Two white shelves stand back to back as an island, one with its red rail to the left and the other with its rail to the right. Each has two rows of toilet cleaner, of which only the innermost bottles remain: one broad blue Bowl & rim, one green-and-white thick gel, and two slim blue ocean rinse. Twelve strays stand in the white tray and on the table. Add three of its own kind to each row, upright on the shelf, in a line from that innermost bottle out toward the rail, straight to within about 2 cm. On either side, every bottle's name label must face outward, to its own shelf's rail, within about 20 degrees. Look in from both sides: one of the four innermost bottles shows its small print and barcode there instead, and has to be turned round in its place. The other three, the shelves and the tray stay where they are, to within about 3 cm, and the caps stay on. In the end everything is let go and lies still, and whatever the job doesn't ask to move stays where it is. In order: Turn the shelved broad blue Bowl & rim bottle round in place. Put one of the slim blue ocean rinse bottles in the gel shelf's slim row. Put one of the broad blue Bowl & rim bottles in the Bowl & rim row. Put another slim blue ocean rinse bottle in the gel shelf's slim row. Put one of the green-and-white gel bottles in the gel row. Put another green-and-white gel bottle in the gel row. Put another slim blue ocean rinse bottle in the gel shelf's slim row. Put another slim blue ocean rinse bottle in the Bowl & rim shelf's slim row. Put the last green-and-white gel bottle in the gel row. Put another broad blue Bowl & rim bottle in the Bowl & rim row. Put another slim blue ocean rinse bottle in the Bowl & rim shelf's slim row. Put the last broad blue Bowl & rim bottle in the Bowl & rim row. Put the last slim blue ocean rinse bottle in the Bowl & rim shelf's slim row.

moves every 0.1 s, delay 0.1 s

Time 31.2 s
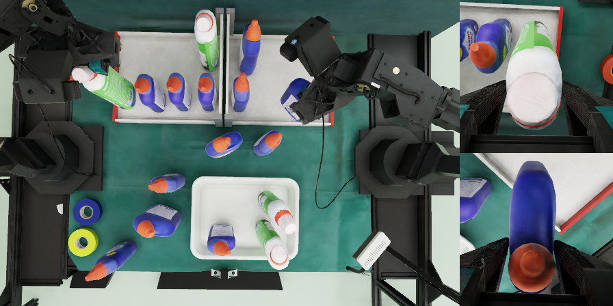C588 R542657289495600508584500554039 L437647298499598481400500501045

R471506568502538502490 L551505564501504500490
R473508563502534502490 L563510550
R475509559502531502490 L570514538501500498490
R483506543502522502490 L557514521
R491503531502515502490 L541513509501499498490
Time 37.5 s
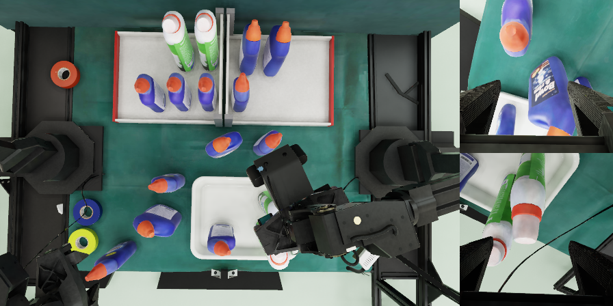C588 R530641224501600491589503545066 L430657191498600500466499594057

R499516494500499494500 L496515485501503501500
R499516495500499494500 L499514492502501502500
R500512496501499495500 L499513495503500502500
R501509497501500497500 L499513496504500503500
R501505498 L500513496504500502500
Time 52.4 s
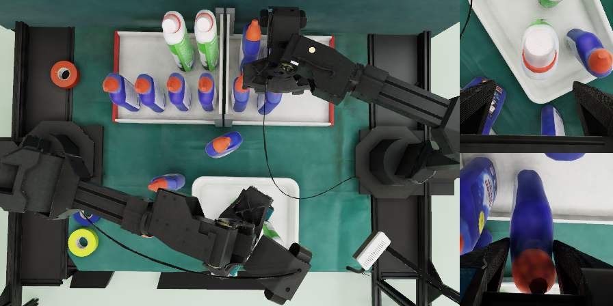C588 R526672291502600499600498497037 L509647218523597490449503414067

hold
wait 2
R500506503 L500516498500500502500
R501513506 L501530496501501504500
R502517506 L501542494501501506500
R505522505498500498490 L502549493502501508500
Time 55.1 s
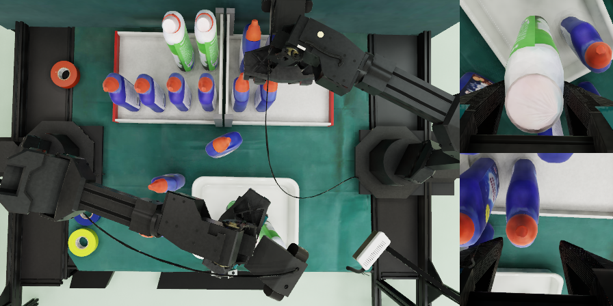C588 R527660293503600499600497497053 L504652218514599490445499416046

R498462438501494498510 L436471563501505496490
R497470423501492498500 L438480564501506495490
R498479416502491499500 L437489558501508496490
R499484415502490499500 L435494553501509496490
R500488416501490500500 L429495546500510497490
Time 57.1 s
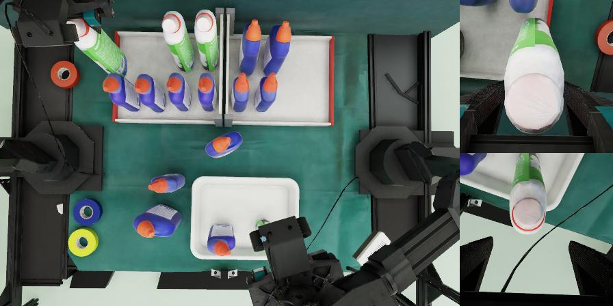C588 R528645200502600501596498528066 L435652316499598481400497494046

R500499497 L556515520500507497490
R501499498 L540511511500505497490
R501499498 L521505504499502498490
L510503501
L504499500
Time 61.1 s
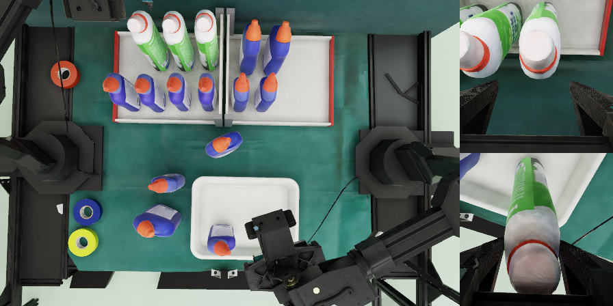C588 R527666199501600500595499530045 L453645324507599489400508502064

R496457500498499506490 L490473455509505504500
R498454505500496502490 L489486437507509506500
R498449509501492501490 L486498429506511508500
R492454514500483501490 L485506428505513507500
R486461521500475501490 L485510428504515505500
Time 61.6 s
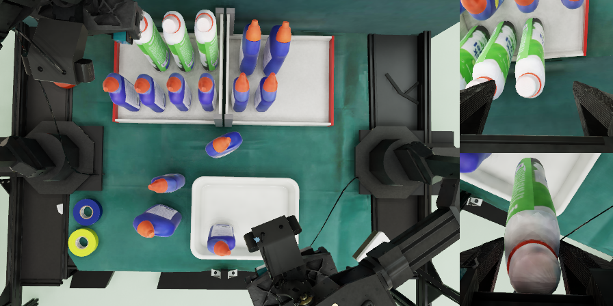C588 R526648200500600500590500543045 L447633297502600503402502517067

R480482528500466499490 L484512429503517502500
R478499531500460498490 L484513429502519500500
R477516529500457499490 L486514431500521497500
R475522528499456502490 L487515433498522496500
R479527522498464503490 L490515444497519496500
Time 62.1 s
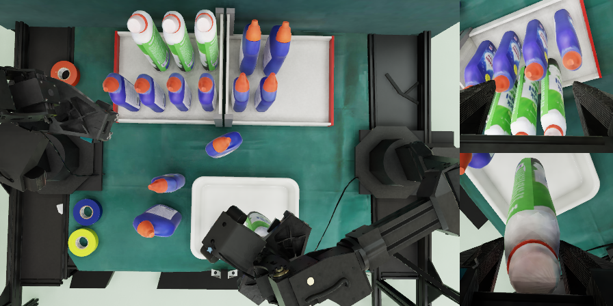C588 R518650212502600501544499590045 L439634265511599505412507546067

R484529518499473503490 L492515452496517497500
R489522511500485502490 L497514468497512499500
R492516506500493500490 L500513479498508501500
R495507503 L503513491499503503500
R497501503 L504513496500501504500
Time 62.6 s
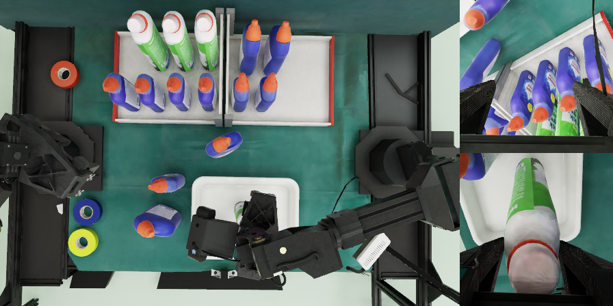C588 R513660216501600501519499598045 L435634251519598498422516561067

R498497503 L505513499500500505500
R498496503 L505511499500500504500
R498496502 L505512500500499504500
R499496501 L505512500501499504500
R499496500 L504509500501500504500
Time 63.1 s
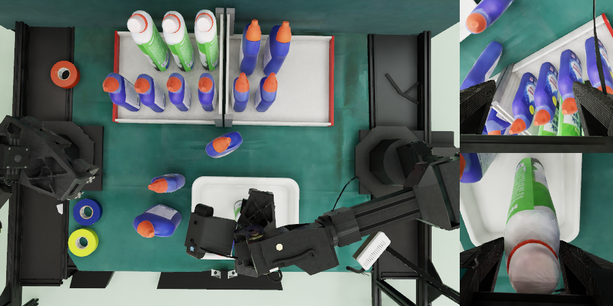C588 R513661217502600501520499598045 L436636250518598498422515561067

R500497499 L503506500
R500496500 L501504501
R499497500 L500501501
R500497500
R500497500
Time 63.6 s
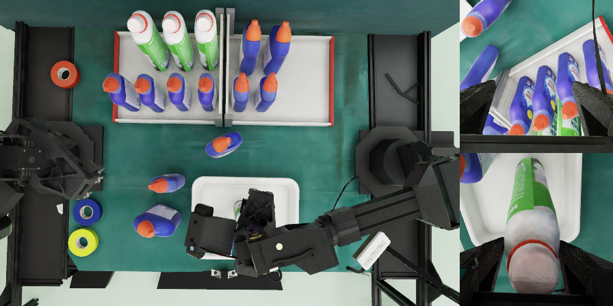C588 R513661217501600500520499598045 L436638250515599499422513561067

R500497499
R500497500
R500497500
R500497500
R500498500
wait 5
R500506499
R499513500
R500517501
R502520501
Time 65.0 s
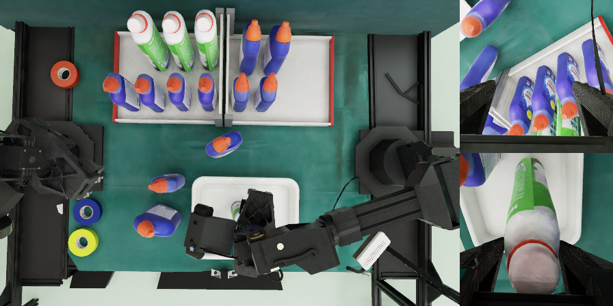C588 R512662217499600500520500598045 L436638250515599499422513561067

R503516501
R503512502501500497490
R503509502501500497514
R502508502501500498513
R502507502501500498510
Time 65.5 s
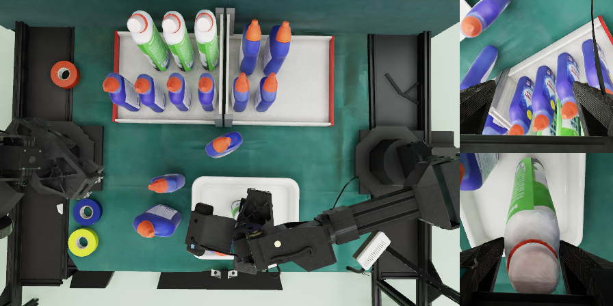C588 R512664217499600500520500598056 L436638250515599499422513561067

R501508501
R500505501
R500501501
R500491501
R499482501
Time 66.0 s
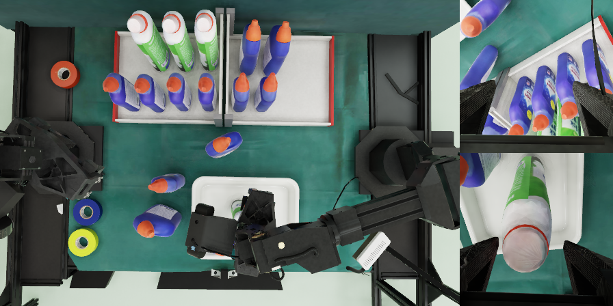C588 R512660217499600500520501598057 L436638250515599499422513561067

R500470501
R499463501501500497500
R496463507501497498506
R494467513501494499506
R488484526502489498500
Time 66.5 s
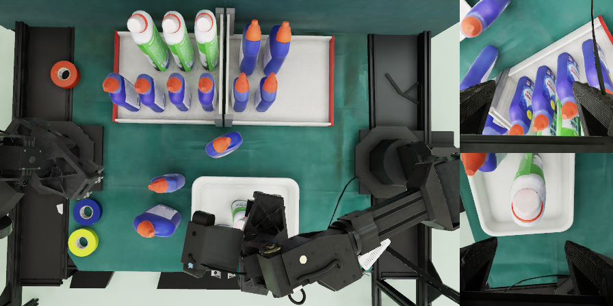C588 R512638219495600499515502599062 L436638250515599499422513561067

R484500537502485497500
R477522550503480495500
R473537559503477494500
R471547561502475494500
R473554560502475493500
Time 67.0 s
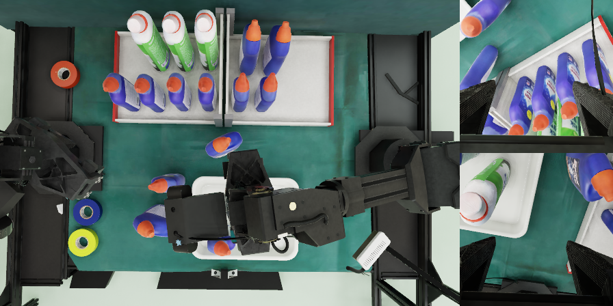C588 R505637238494600500484500599062 L436638250515599499422513561067

R478553551501479493500
R481549542500482493500
R487540527500488494500
R491533517500492494500
R495527507500495495500
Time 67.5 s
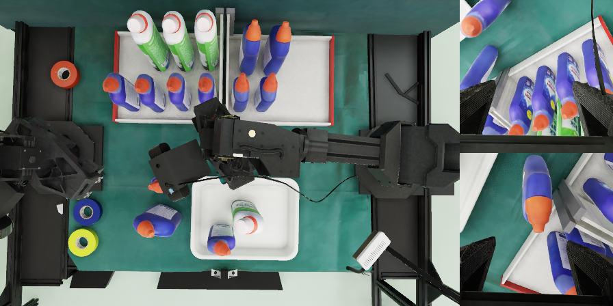C588 R497649258495600500456498590062 L436638250515599499422513561067

R497523502499498495500
R499521500499500495500
R500520500499500494500
R500520500499500494500
R500519500499500494500
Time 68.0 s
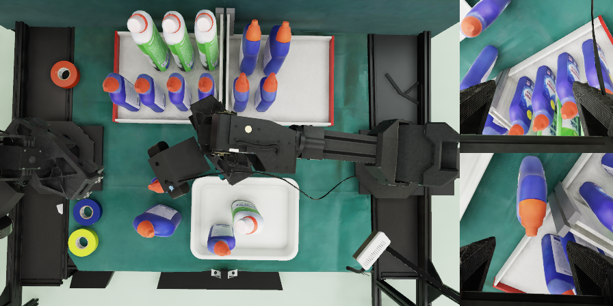C588 R496651259496600500454498589062 L436638250515599499422513561067

R500515500500500496500
R500510500
R500505500
R500502500
hold
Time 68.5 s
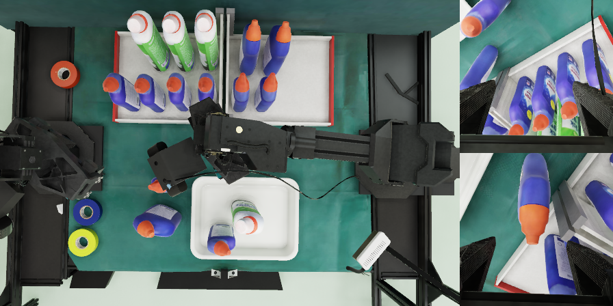C588 R496655259500600500454500589062 L436638250515599499422513561067

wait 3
R500512500
R500522502500501499500
R501533501500502500500
R502538501500503501500
R502532501500503502500
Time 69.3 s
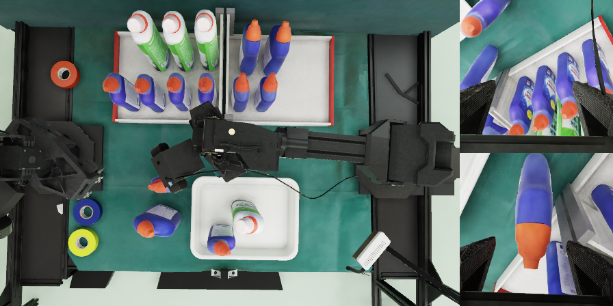C588 R496667259503600500454502589062 L436638250515599499422513561067

R501524501500503502500
R501511501500503503460
R500501501500502503460
R500494501500501503460
R500493501500501502460
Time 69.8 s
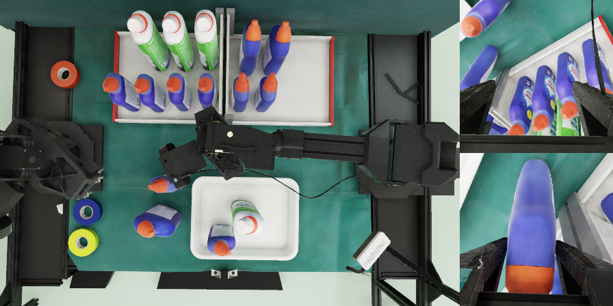C588 R497677259503600500456501590040 L436638250515599499422513561067

R500492501500501502460
R500492501500501502461
R500491501
R500491501
R500490501
R499490501
R494468501500501508490
R488447501500501513490
R492438501500501512490
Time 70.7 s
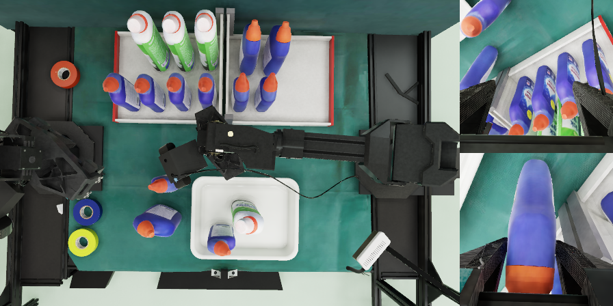C588 R496674259501600500457501590040 L436638250515599499422513561067

R499436500500501509490
R520448501500500503490 L506501497498495501500
R535455503500498499490 L512502494497491503500
R555466512500492500490 L528503487496480506500
R569478520501487501490 L540503481494471508500
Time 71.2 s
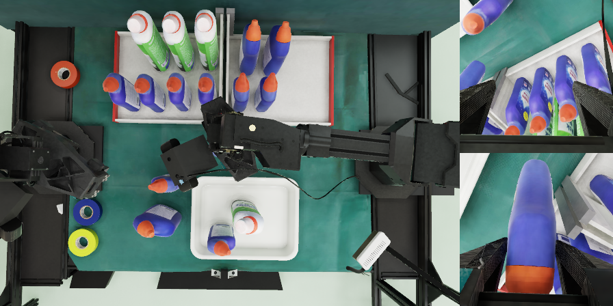C588 R506657260499600499453500588040 L441638249512599498414511549067

R575487529501483502490 L555506472494460508500
R576492535501479501490 L564506467494452507500
R568497544501473500490 L568506464495448505500
R560500550501469500490 L569506464496447502500
R540502564501467500490 L568505464496447498500
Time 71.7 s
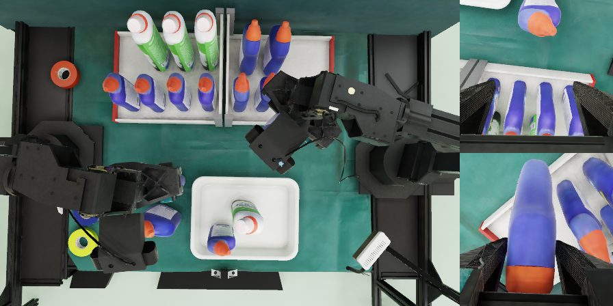C588 R537654277499600499422499562040 L469643236502600497404501472067

R524503575501467500490 L568504464496447495500
R513509579501468501490 L566502465495448492500
R507513580501469501490 L564501466494449490500
R501517567501474501490 L555498471493457490500
R497519554501480501490 L545496475493464490500
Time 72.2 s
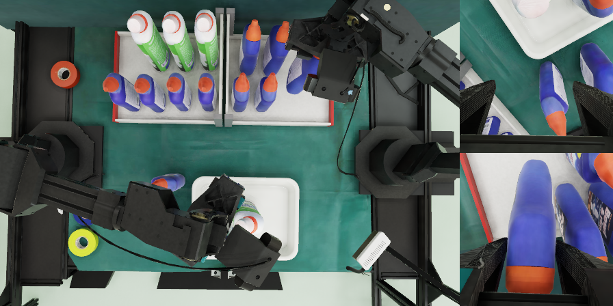C588 R546658307498600500402499519040 L496648223510599497451502413067

R498517530499487499490 L530492483495475491500
R501514513498492498490 L519489488497485493500
R500507504499496499490 L508487493499493494500
R499503502 L501487496499498495500
R499503501 L498485497499500496500
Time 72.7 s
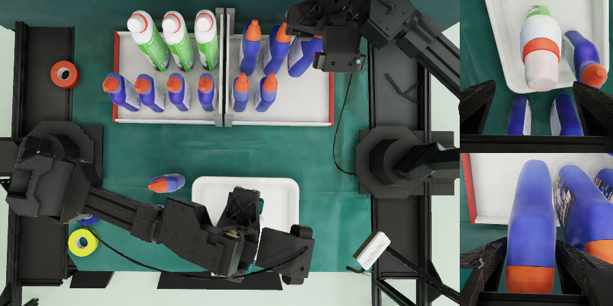C588 R547663317499600499400499503040 L507651218517598497481500402067

R499502501 L497486498500500496500
R499503500 L497486498500500497500
R499502500 L497485498500500496500
R499502500 L497487498500500497500
L498489498
L498490500
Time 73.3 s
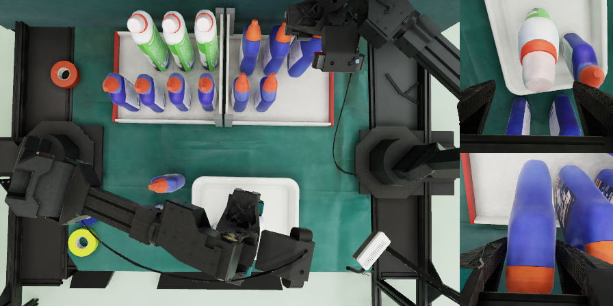C588 R547664317500600499400500503040 L508650217518598497481501402067

L498491501
L499494502
L499498500
hold
hold
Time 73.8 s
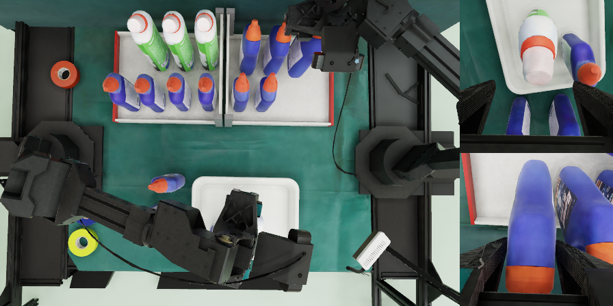C588 R547664317500600498400500503040 L507647217520598497481501402067

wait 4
R500506502 L502512498
R500512502 L505524496500500501500
R500521502 L508539496
R502527502 L509549495
R504525501 L508545496
R504523500498500498490 L506537497
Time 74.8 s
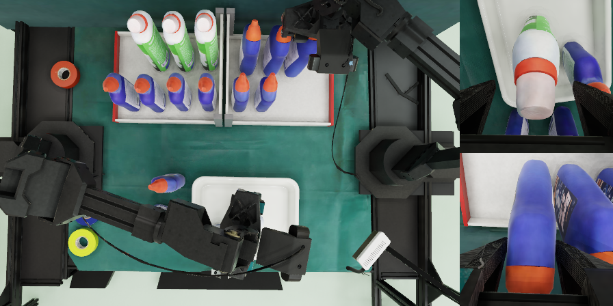C588 R546671319499600499400499502040 L510662216520598497482501402067

R504517498 L503522498500500501460
R503514497 L502513500500500501460
R503508498499500499514 L500508500500500502460
R503508497499500499513 L500507500500500502460
R503506498499500499510 L500508500500500502460
